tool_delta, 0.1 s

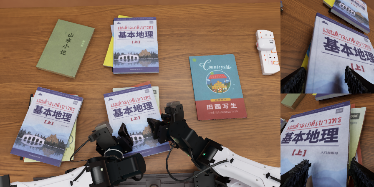R 58 821 183, -55 58 60, 83 43 35, 53. L -83 814 145, 1 55 84, 87 -41 26, 52. Camera 897, 0 95 32, 100 0 0

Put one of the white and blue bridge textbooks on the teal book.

R530451479516500501499 L528546475490498487499
